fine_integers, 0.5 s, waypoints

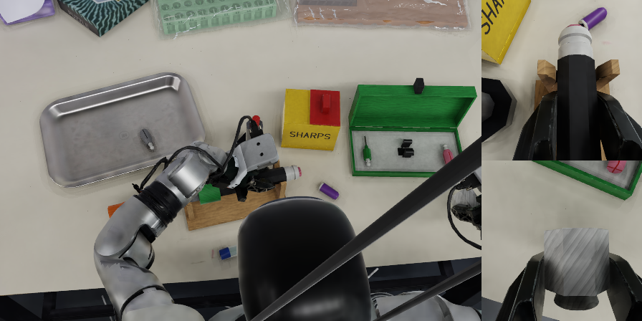R 231 -360 59, 52 15 -84, 28 -96 1, 40. L 322 -22 58, 10 -70 -70, -99 -13 -1, 27. Camera -104 74 908, 48 -5 -87, -11 -99 0
23082,-35991,5925,-29145,-4202,-8599,3984,32208,-2177,5820,18868,-16558,7928,2688

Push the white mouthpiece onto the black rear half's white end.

27695,-26437,7030,-25957,-12530,-11501,19,32210,-2175,5824,18838,-16567,7942,0
